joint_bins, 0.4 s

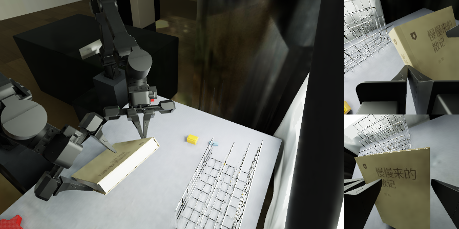R joints -5 95 70 -25 -21 11, 441 -224 153, 63 31 -71, 1 -92 -39, 86. L joints -33 117 88 -9 12 6, 459 -89 134, 53 -59 -61, -72 -69 4, 0. Camera 713 -366 555, -38 63 -68, 86 51 0

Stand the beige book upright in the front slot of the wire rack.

131 109 97 177 131 130 255 125 117 104 168 115 141 0
